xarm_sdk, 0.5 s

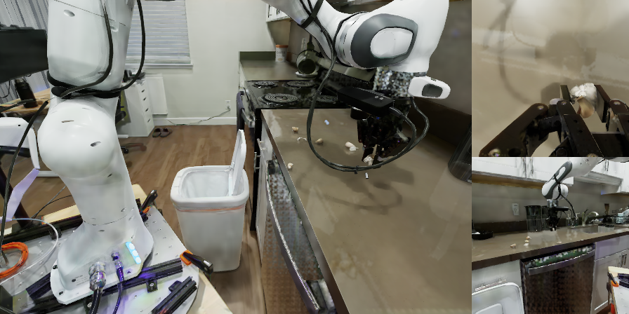R 553 -318 62, -1 -1 -100, 43 90 -1, 30. Camera -27 -492 350, 55 68 -49, 78 -63 0
arm.set_servo_cartesian([553.4, -318.4, 62.5, -179.4, 0.0, 154.6])
arm.set_gripper_position(289)

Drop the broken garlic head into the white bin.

arm.set_servo_cartesian([534.3, -242.8, 63.5, -179.9, -0.1, 151.1])
arm.set_gripper_position(0)
